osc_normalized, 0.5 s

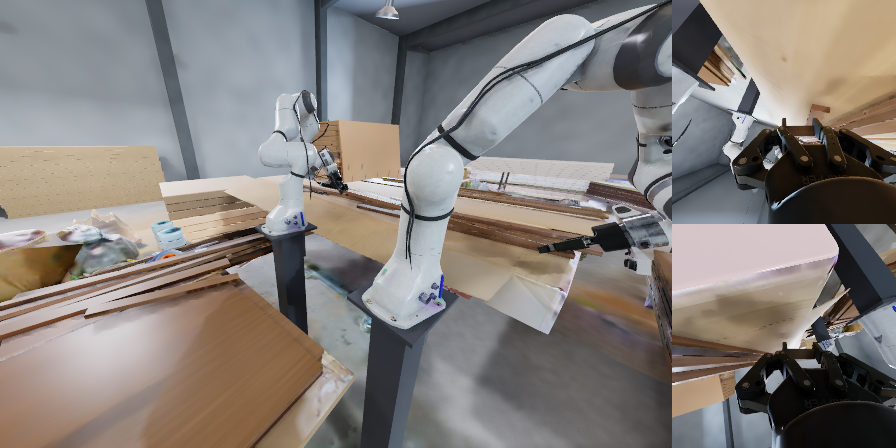R 410 -540 418, -13 82 -56, -96 4 27, 49. L 437 430 422, -17 -81 -55, 96 -2 -28, 49. Camera -492 -571 737, 61 71 -36, 76 -65 1

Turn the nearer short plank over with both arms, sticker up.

[0.012, -0.023, -0.241, -0.425, -0.296, 0.064, 0.55, 0.004, 0.001, -0.243, 0.409, -0.323, -0.056, 0.54]
